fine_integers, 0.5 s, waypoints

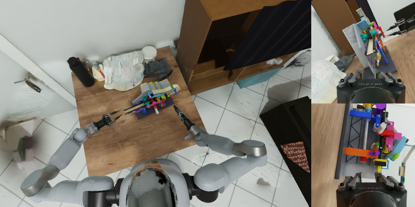R 485 -178 96, 84 55 7, -13 8 99, 32. L 466 215 112, 52 -83 -20, -80 -39 -45, 30. Camera 78 -21 1264, 36 -2 -93, -8 -100 -1
48486,-17846,9625,7165,15781,15658,3244,46591,21461,11198,16203,-14906,17319,2977

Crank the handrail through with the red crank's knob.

42387,-15815,11689,8181,14855,14274,3364,46308,27127,15681,17758,-12579,15740,2915
